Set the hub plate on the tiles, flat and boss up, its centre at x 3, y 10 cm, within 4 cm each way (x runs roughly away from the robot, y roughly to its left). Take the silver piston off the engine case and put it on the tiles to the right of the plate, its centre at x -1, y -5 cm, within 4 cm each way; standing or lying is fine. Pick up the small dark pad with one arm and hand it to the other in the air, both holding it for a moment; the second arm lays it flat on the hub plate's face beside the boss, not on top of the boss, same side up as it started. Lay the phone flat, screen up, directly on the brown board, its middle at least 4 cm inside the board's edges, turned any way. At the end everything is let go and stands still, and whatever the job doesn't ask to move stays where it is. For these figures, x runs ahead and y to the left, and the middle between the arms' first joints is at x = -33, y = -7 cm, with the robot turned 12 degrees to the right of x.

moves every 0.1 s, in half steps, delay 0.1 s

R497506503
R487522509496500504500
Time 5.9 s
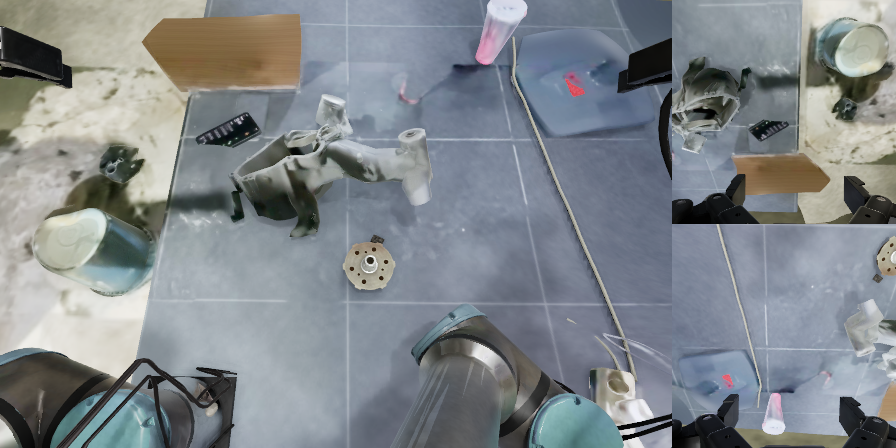C567 R583581327501588548400500501088 L411578329500587549400499503088

R471546519493502510500
R449576530487504515500
R425610539481506520500
R396640544475508523500
R367670541469508523500
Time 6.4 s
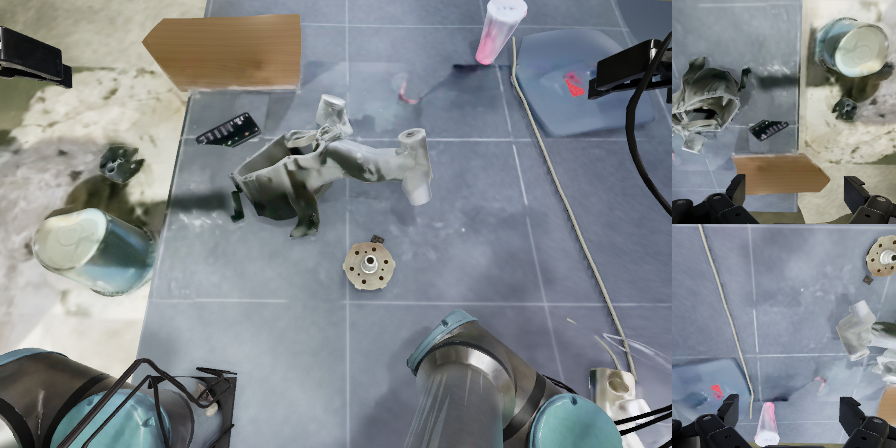C567 R577589330497590544400495503088 L411578329500587549400499503088

R340694530465510521500
R368654518471508516500
R350666502468510513500
R335678483467510508500
R313698459463512504500
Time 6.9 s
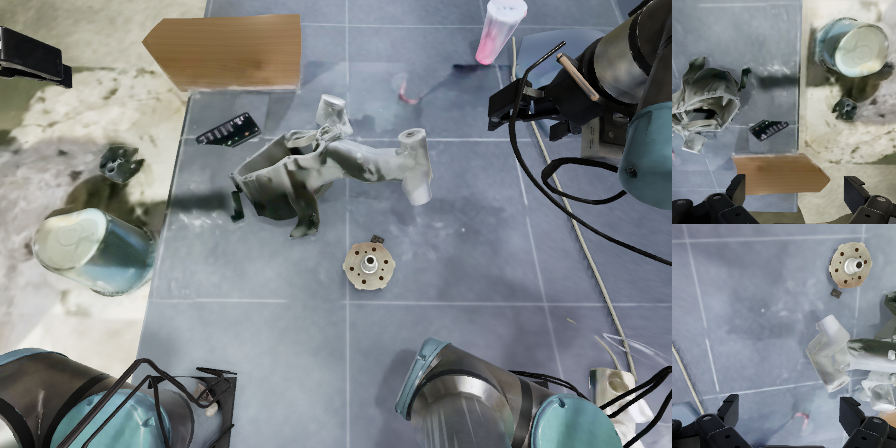C567 R557614334489595529401486509088 L411578329500587549400499503088

R349660459470510500500
R344666437470510497500
R345668417472510493500
R343674394471510489500
R378636411478508491500
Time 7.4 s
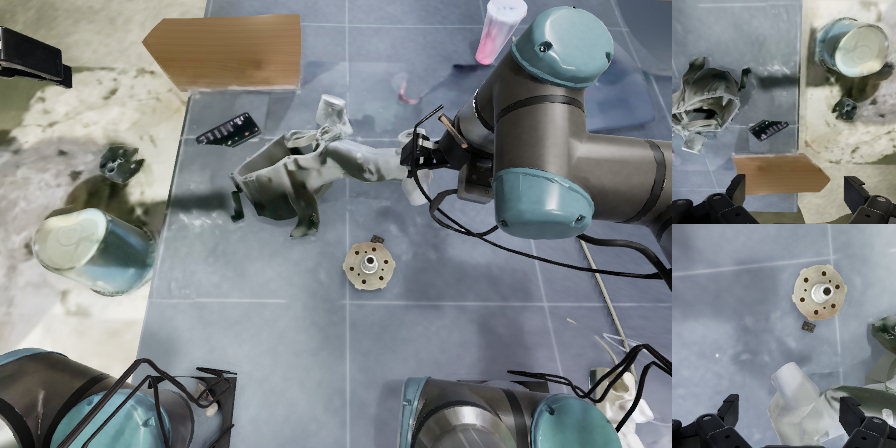C567 R532640327489599513402487517088 L411578329500587549400499503088

R388632399481508488500
R404620395482508486500
R413614393485506487500
R428600401488506487500
R447576421492504488500
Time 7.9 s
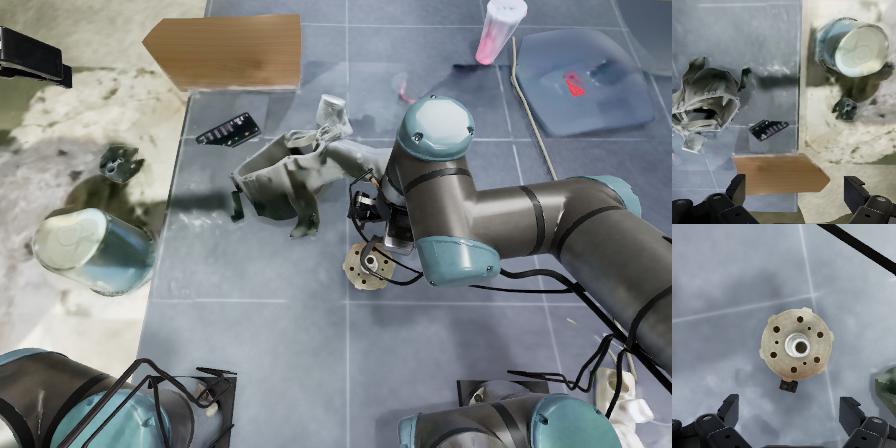C567 R516658314495600504403495522088 L411578329500587549400499503088

R467550446495502491500
R482528468
R491514484
R495506491
R497504497
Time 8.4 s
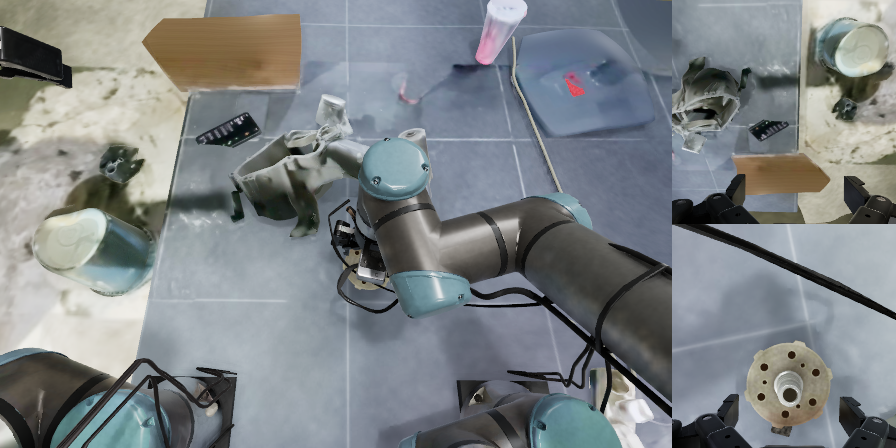C567 R510668304500600500403500523088 L411578329500587549400499503088

hold
hold
hold
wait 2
R500510500500500500464
R499520499500500500464
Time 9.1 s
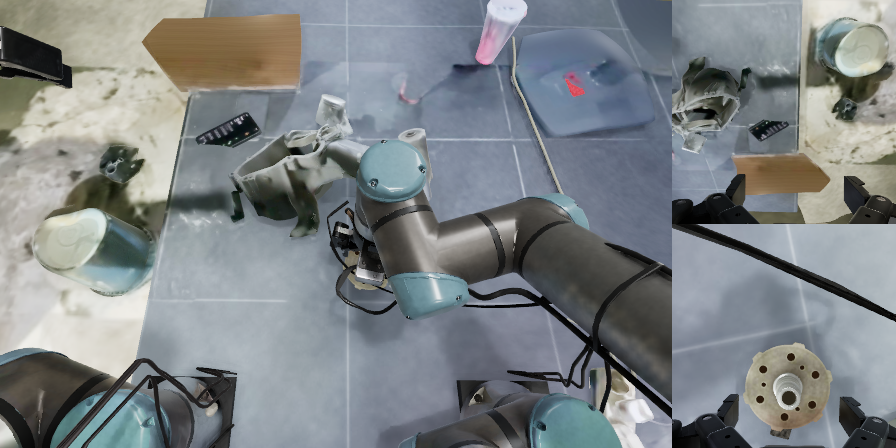C567 R510668304501600500403501523088 L411578329500587549400499503088

R499520499500500500464
R499524499
R500526500500500500475
R500526500500500500490
R500526500
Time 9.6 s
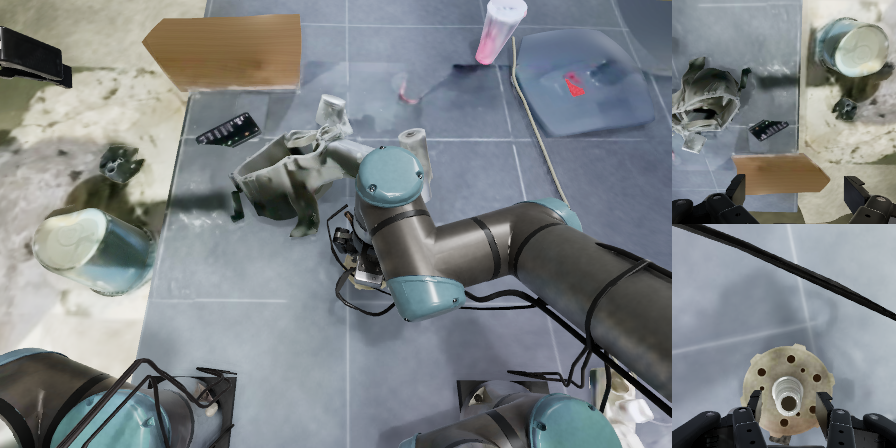C567 R510671304501600500403501523052 L411578329500587549400499503088

R500526500
R500518500
R500510500
R500504500500500500460
R500500500500500500460
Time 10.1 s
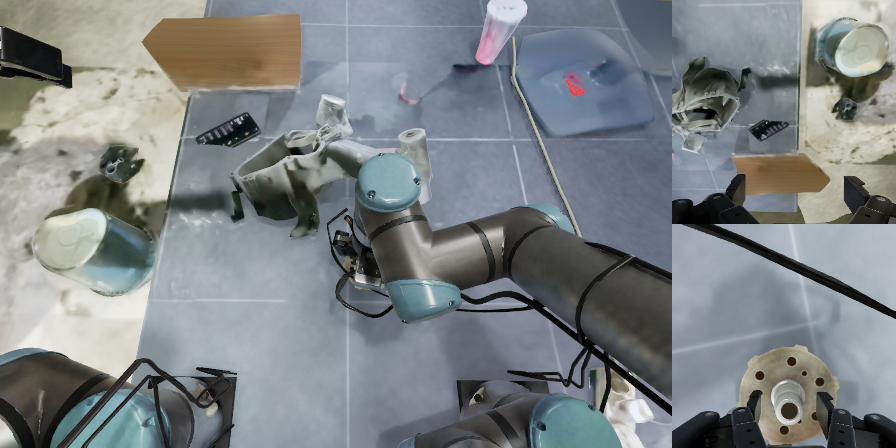C567 R510674304501600500403501523052 L411578329500587549400499503088

R500500500500500500460
hold
R500500500500500500460
R500500500500500500473
R500500500500500500473
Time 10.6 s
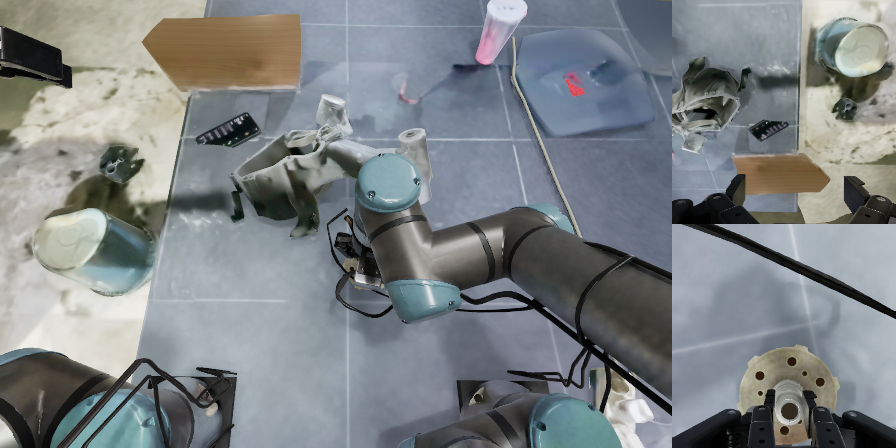C567 R510674304501600500403501523027 L411578329500587549400499503088

R500500500500500500473
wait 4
R500488500
R500476500
R500474500
R500464503
R500458503
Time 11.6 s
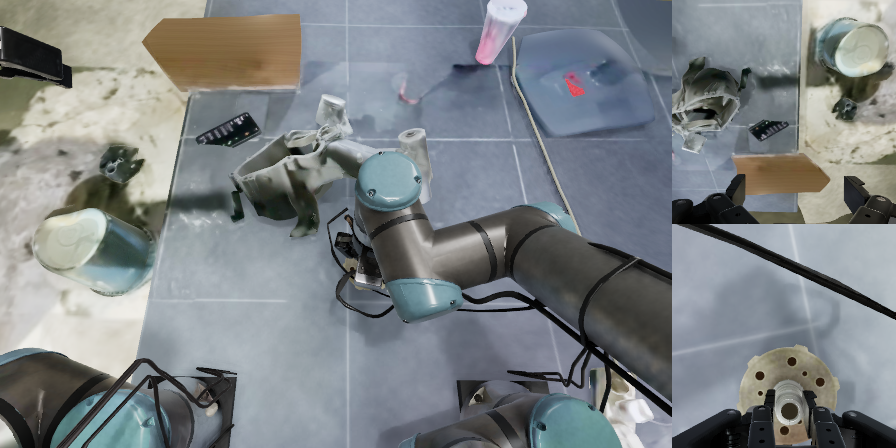C567 R510673303501600499403501523027 L411578329500587549400499503088

R500464503
R498472504
R498482504
R498488504
R500492503
